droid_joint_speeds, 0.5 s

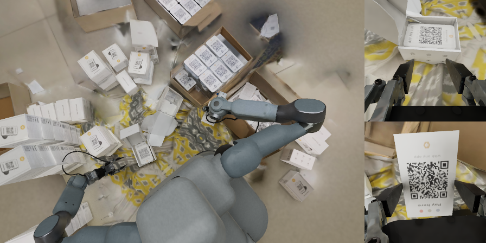R joints 45 -12 -117 130 149 11 63, 193 -376 253, 3 -6 -100, -89 -46 0, 84. L joints -4 -33 102 -66 -44 -44 41, 312 257 151, -13 -75 -64, -98 18 0, 50. Camera 148 -107 1424, 10 -8 -99, -63 -78 0

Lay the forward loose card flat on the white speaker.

[-0.08, 0.67, -0.17, 0.10, 0.28, 0.47, -0.32, 0.28, 0.00, 0.00, 0.00, 0.00, 0.00, 0.00, 0.00, 0.50]
